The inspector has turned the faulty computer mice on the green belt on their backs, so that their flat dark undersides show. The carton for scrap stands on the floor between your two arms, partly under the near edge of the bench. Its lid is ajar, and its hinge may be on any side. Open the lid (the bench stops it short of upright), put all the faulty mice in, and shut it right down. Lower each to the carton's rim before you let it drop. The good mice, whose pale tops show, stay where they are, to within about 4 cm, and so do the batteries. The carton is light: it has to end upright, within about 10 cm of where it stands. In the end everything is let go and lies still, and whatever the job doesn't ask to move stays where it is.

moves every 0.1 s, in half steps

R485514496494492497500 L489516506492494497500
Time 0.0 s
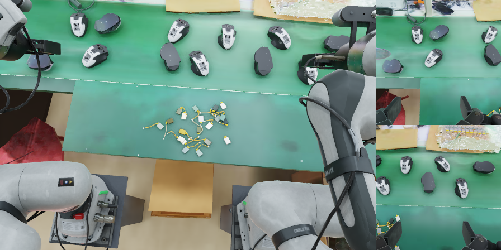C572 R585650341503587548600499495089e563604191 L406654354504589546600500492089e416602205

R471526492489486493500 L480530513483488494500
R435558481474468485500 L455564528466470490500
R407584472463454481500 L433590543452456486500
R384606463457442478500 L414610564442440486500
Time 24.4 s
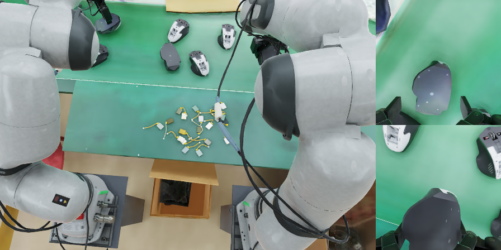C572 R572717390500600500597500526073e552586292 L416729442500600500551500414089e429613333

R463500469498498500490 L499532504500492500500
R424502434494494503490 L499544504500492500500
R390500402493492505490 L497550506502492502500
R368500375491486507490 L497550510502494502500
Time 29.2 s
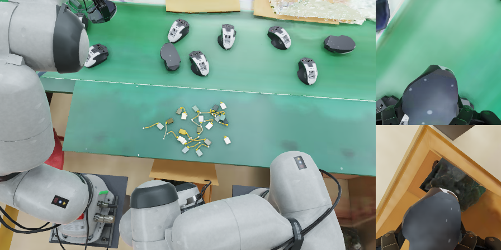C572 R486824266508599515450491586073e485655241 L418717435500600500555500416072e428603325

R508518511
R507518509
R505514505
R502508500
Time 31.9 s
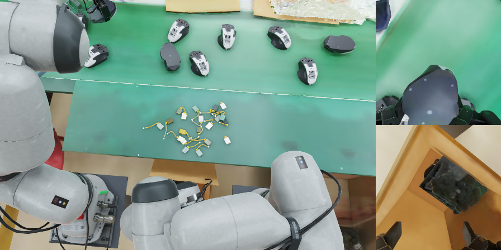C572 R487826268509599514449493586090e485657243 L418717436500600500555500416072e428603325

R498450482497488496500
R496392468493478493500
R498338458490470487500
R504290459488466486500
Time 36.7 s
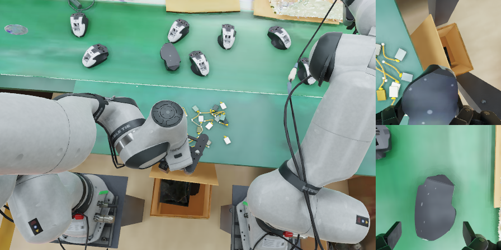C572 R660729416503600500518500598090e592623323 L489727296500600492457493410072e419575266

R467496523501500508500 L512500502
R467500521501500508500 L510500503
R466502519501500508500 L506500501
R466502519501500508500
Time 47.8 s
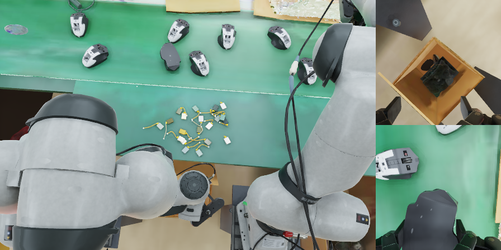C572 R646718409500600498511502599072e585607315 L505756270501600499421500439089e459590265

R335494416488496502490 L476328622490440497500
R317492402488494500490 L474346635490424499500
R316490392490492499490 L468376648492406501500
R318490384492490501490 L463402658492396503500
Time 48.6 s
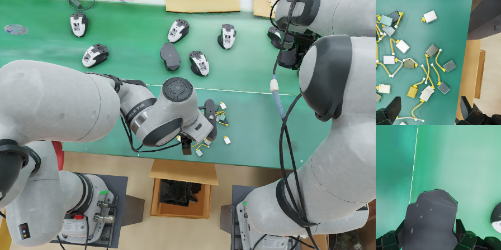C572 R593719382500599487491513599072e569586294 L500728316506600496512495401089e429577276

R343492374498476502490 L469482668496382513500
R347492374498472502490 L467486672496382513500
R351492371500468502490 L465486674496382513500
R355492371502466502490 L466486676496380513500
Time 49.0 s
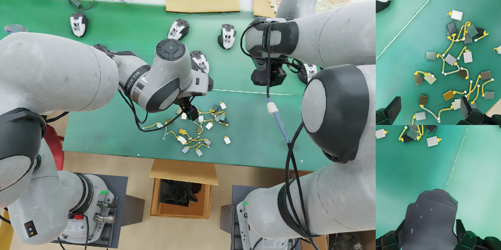C572 R568720364501599485472514595072e565580281 L496724342506600498568494427089e432579281

R359492370502462502490 L466482676495380511500
R361492370504458501490 L466478676495380511500
R365492369505452503490 L464474677495378509500
R367494367505448503490 L462474679495378509500
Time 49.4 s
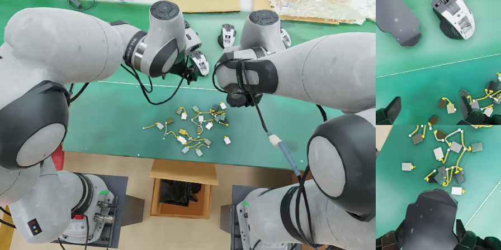C572 R545720345504599486449514585072e563576267 L491720368504600500598496482089e437582289

R373494366505442503490 L462484679497380508500
R373496366507438505490 L462498681497382508500
R374498364505436505490 L467530660497400506500
R372502362503436508490 L471560641497418506500
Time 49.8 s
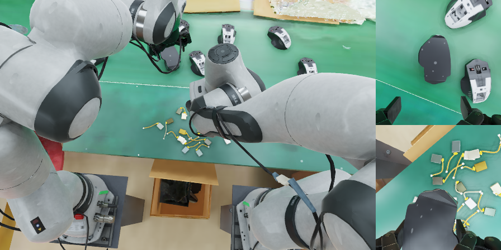C572 R525721324508599490423513562072e563575255 L485718392503600502592497538089e445588297

R372508362501436508490 L479574600495446507500
R372514362499438508490 L487578566495468507500
R381522371497444508490 L493554539495484505500
R388526378495448507490 L499528522496492503500
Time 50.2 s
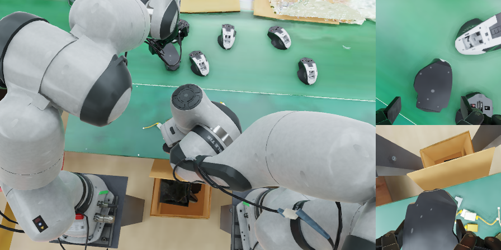C572 R507724303510599494406511533072e563575249 L483728401499600501584500554089e452597305

R413526407495462507490 L500508514
R432526429493472505490 L497496510
R456520460493486505490 L495494507
R471516482492496503490 L493496505
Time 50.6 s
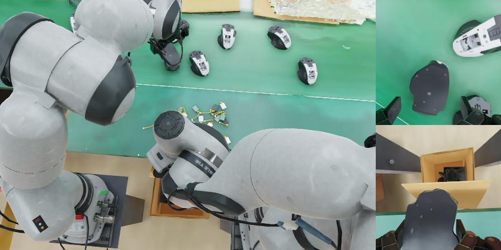C572 R499726293510599496402510516072e561575250 L484729403499600502584500555089e453598306

R479510493492502503490 L492498503
R481506497492504503490 L492498503
R482504498494506503490 L492498503
R482502498494506503490 L496498501
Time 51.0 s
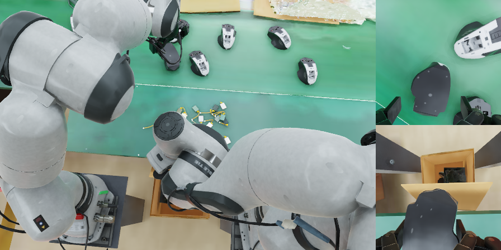C572 R499727292510599496402510515072e561575250 L483729403499600500583500556089e453598307

R482502498494506503490
R482502498494506503490
R482502498494506503490
R482502498494506503490
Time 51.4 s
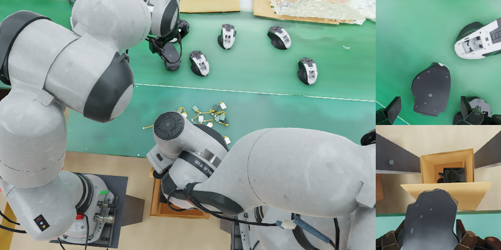C572 R499727292509599496402510516072e560575250 L483729403500600500583500556089e453598307

R482502498494504503490
R484502500494502501490
R488502500
R492502501
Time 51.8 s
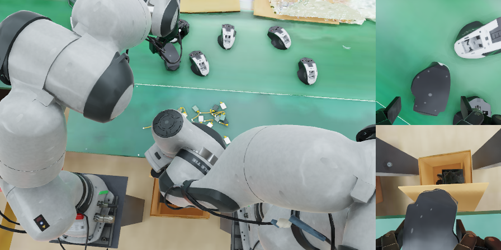C572 R497727292508599494402509517072e559575251 L483729403500600500583500556089e453598307

R496502499
R496500501
hold
R496498501
R496498501
R496498501
R496498501
R496498501
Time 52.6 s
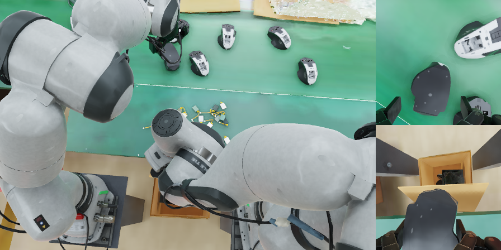C572 R497727292508599494402509517072e559575252 L483729403500600500583500556089e453598307

hold
hold
hold
hold
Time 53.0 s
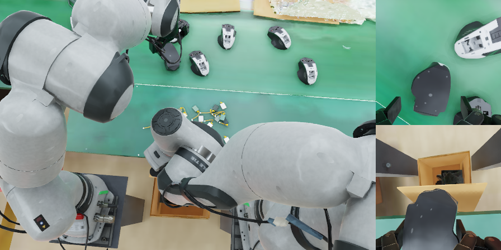C572 R496727292508599493402509517072e559575253 L483729403499600500583501555089e453598307

hold
hold
hold
R493508481498496500490 L500514498500504498500
R487518463496490503490 L497530496500508498500
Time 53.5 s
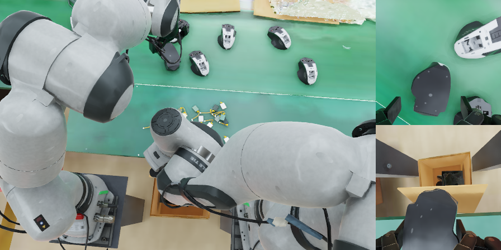C572 R496728291508599492402509516072e558575253 L483729403499600500584501555089e453598307

R469542423495480505490 L497544496500508498500
R457566395493470507490 L500556500
R448594374495464511490 L501562506
R451616365495460511490 L504564512
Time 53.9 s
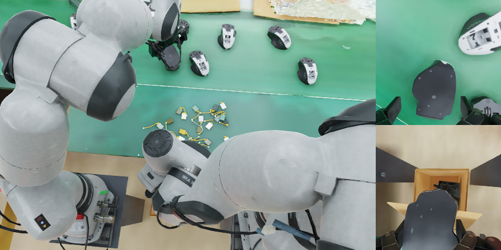C572 R489735276506599490400507501072e549577257 L482734401498600498585503552089e454600309

R459640374497462510490 L504560514
R464656386497464510490 L506556515505498495500
R474676415501472510490 L506544515505498495460
R479692436505480509490 L508532517505498495460
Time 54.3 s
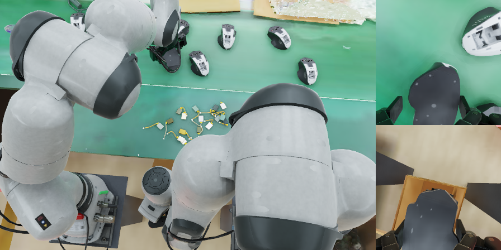C572 R485755260503600491402502482072e526587264 L482740401498600498585503552081e455602311

R485702468511492509490 L508522517503498495460
R490708487513500506490 L508518517503498495470
R490702503515512504490 L508518517503498495473
R490694516515520504490 L508520517503498495473
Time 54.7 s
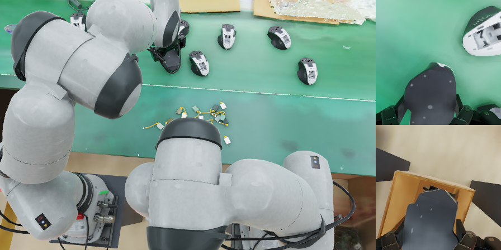C572 R486783259503600498402503481072e498612261 L482741400498600498585503552072e455603311

R487680524515528506490 L508500517503498495473
R485666526515532506490 L508480515503498495490
R485648524515534508490 L508446511503498495490
R485636524513536508490 L505414503
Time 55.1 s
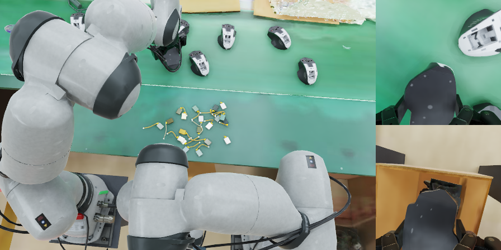C572 R487806265505600506400505495072e487636257 L483738402499600499586502551072e454601310

R485620520511534509490 L500386486
R485610520511534509490 L500372468
R484590516509530509490 L498392454
R484576512507528509490 L496420444
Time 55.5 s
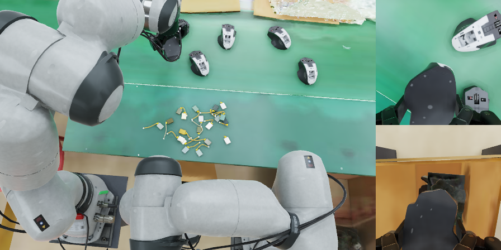C572 R487821270506599511401505509072e484652254 L484721400499600500586501551072e449594304

R486548502505520509490 L496458454
R487526494503514508490 L493484467
R486510488501510508490 L493498481
R488500486499508508490 L493504491
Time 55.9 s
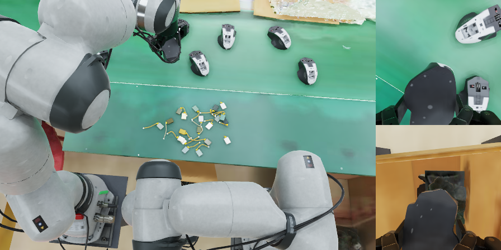C572 R486827272506599513401504514072e484658253 L484717396500600499586500551072e446590300

R490496485499506506490 L495502495
R492496485499506506490 L498500498
R492496485499506506490
R492496485499506506490
R494496485499506506490
R494496485499506506490
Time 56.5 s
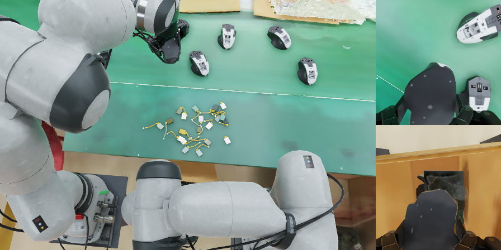C572 R486827272505599513401503515072e484659253 L483717395500600499586501551072e446590300

R494496485499504506490
R496496484499504506490
R496496484499504504490
R496496484
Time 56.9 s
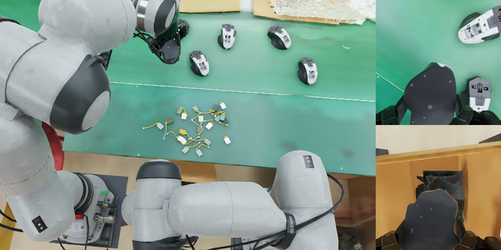C572 R485826272505599513401503515072e484659253 L483717395499600499585501553072e446590300

R498496484
R498496484
R498496484
R498496484
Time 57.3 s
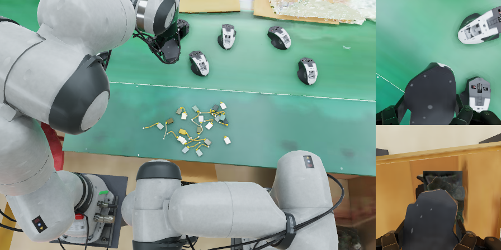C572 R485826272505599513401503515072e484659253 L483717395500600499585501553072e445589300

R498496484
R498496486
R499496490
R501496494
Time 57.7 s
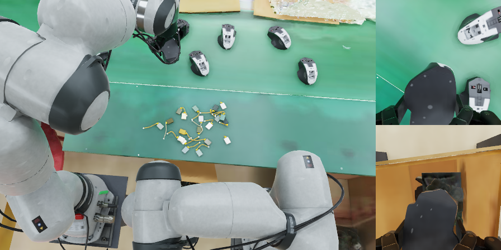C572 R485826270504599513401501517072e484659253 L483717395500600500585500553072e446589300

R504498497
R504498497
R504498497500500502517
R504500497500500502517
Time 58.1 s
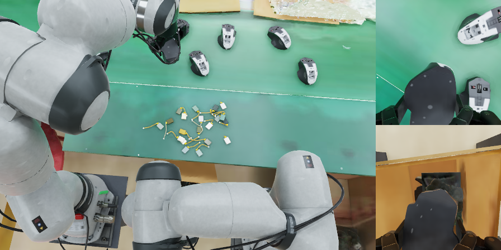C572 R484826270503599513401501517076e484659252 L483717395500600500585500553072e446589299

R504498497500500500517
R506498497500500500511
R505474491498498500500
R504452487496496501500
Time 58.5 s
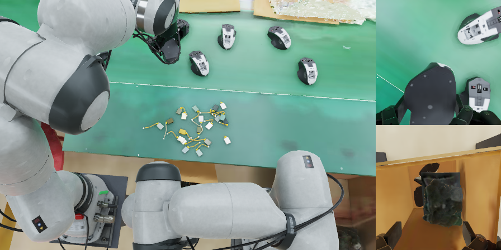C572 R484826270503599513401501517089e484657252 L483717395500600500585500553072e446589299

R505400477492490499500
R504352467490486497500
R506308467485484496500
R510278470483482496500
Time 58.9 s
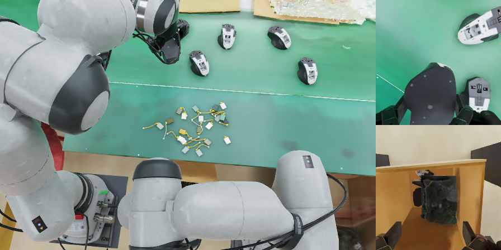C572 R482811266500599511401499512089e486643253 L483717395500600500585500553072e446589299

R520266485483482492500
R531262502483482490500
R536266527482484488500
R541270547483484490500
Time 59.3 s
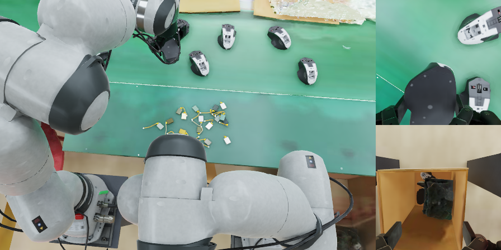C572 R481782266502600504400501506089e498613258 L483717395500600500585500553072e446589299

R546280572484488490500
R551288590487490492500
R565302604489500493500
R575314609489508495500
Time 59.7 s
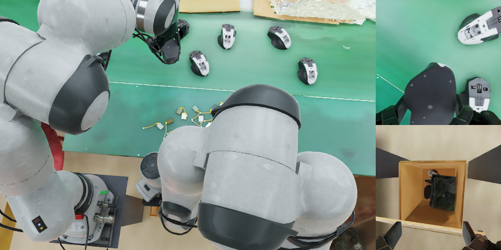C572 R485755280505600497400505506089e524588266 L483717395500600500585500553072e446589299

R594334612491520495500
R607348615494532497500
R621370615495546497500
R631384615497556496500
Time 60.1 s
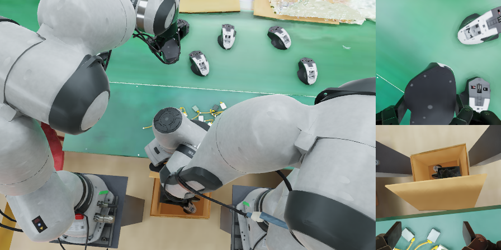C572 R497735299506600493404508526089e551577263 L483717395500600500585500553072e446589299

R643402616499564496500 L505502479
R649416617503572494500 L512502458
R656424610505578493500 L526504410498502502490
R660430603505580493500 L538502368
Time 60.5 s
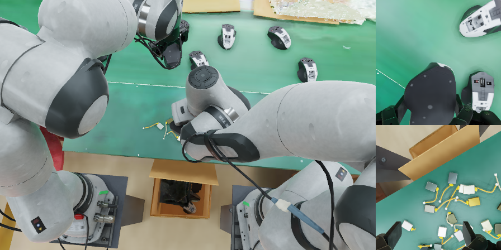C572 R517724318505600492421509560089e566575257 L485718389498600499586502551072e445588297

R662432595505580495500 L544500333498502500490
R666430590505580495500 L545498314498504500490
R669428586507580495500 L538496307498506498490
R671428584508580497500 L532496306498506498490
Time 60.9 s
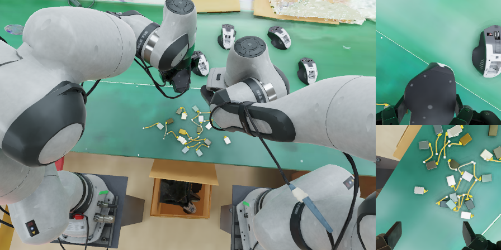C572 R540715333503600494453507588089e573575251 L494720364496600498588505547072e440583288

R676428577508580497500 L528496306499508496490
R679430570508578499500 L524496309501510496490
R670434559508572499500 L522496309501514496490
R658440549506566499500 L521496311501516496490
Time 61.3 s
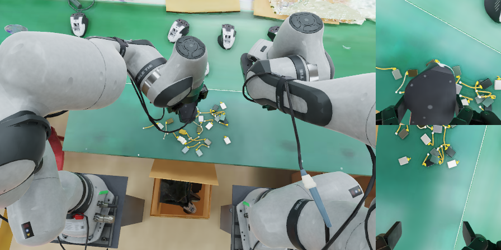C572 R565706345499600499491501600089e576576246 L500721335496600499592505540072e432578279

R623452532504550497500 L519500314501518496490
R596462521502538498500 L517506316503518495490
R559474506497522496500 L511516331503516495490
R536484497497510496500 L507524346504514497490
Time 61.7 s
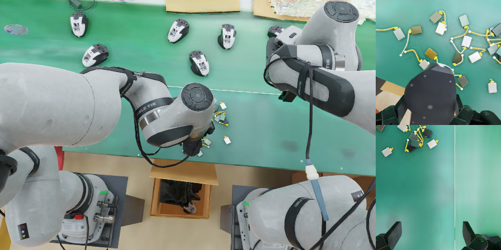C572 R577702350499600502511498599089e576576245 L504723307497600500596503529072e427576273

R523490493495504497500 L500524385504510497490
R519492491 L499522417502506500490
R519492491 L498512456
R519492491 L498506482
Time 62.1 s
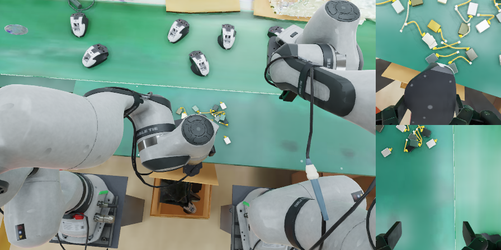C572 R577702350499600502512498599089e576576245 L504727294497600501597503523072e427576271

R519492491
R519492491
R517492494
R514494496
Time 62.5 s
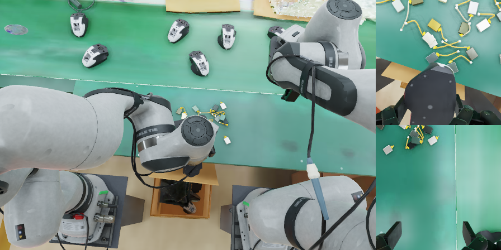C572 R579701349500600500512500599089e576576244 L504727294497600501597503524072e427576271

R508496497
hold
hold
hold
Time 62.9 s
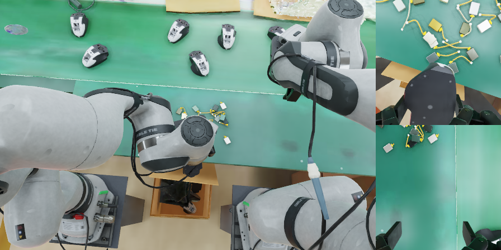C572 R580701349500600500512500599089e576576244 L504727294497600501597502525072e427576271

hold
L503506479502490498490
L504514457501478494490
L500550413503474495490
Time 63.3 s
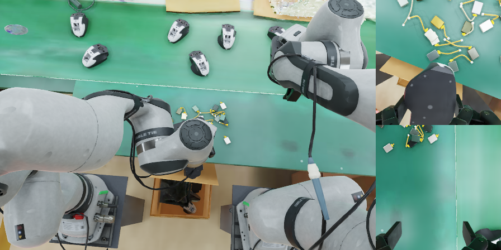C572 R580700349500600500512500599089e576576244 L504728291499600502595500531072e428576270

L497582377502474498490
L493618358502484502490
L490642354501492506490
L489662362502502512490
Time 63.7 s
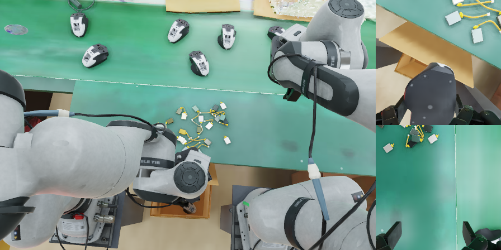C572 R580700349500600500512500599089e576576244 L502741271500600504592498538072e441580267

L490674370500508514490
L492688396506522517490
L493700422513532520490
L493708461519546522490
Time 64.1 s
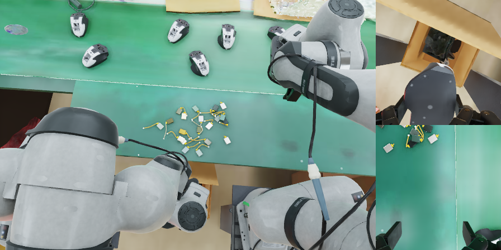C572 R580700349500600500512500599089e576576244 L498764253493600506596505527072e464594257

L492712487523554523490
L492704517525560523490
L493696537526564525490
L495680553524566527490
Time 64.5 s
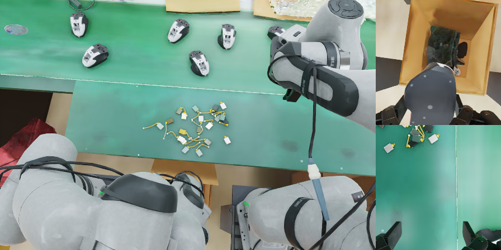C572 R580701349500600500512500599089e576576244 L493790252485597520599515501072e480618240

L495666563522566529490
L493648570522562529490
L494636572522560531490
L494622572520556530490
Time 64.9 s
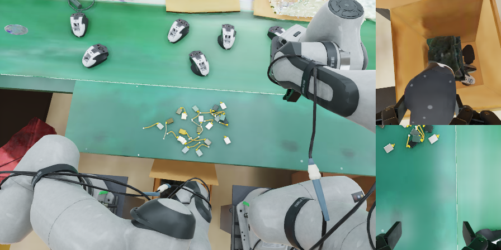C572 R580700349500600500512500599089e576576244 L491810260480592534592529475072e485639232

L495612567520552530490
L496594561518544528490
L497580555516538526490
L501556540513526518490
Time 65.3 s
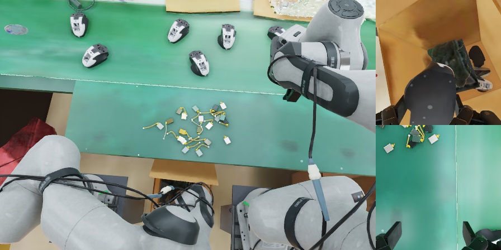C572 R580700349500600500512500599089e576576244 L489822266478587544582541460072e486652229

L504536528508518511490
L503520520507512507490
L502510518507508507490
L500506516505506507490
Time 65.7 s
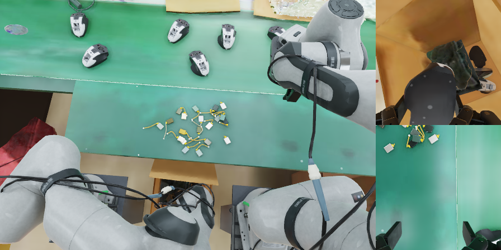C572 R580700349500600500512500599089e576576244 L490825267478586546580543457072e486656229

L500504516505506507490
L498504516505506507490
L496504517505504507490
L496504517505504505490
L496504517505504505490
L496504517505504505490
L496506515505504505490
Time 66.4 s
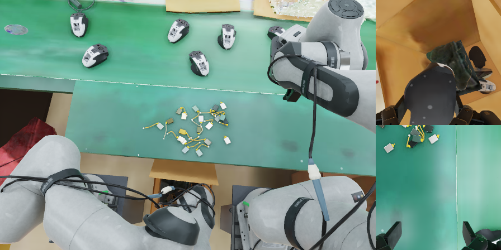C572 R580700349500600500512500599089e576576244 L490825268478586546579543457072e486656229

L496506515505504505490
L496506513505504505490
L497504510505504505490
L497504510505504505490
L497504510505504505490
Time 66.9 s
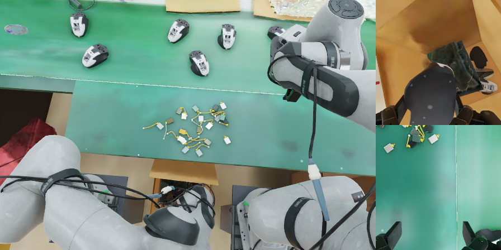C572 R580700349500600500512500599089e576576244 L490825268478586546579544457072e486656229

L497504508505502503490
L497504508503502504490
L497504508
L497504508
L497504508
L497504508
L497504508
L499504506
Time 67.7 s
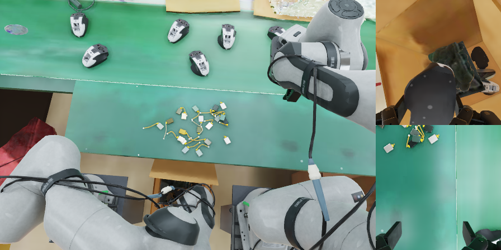C572 R580701349500600500512500599089e576576244 L489825269477585547578545456072e486657229

L501504504
hold
hold
hold
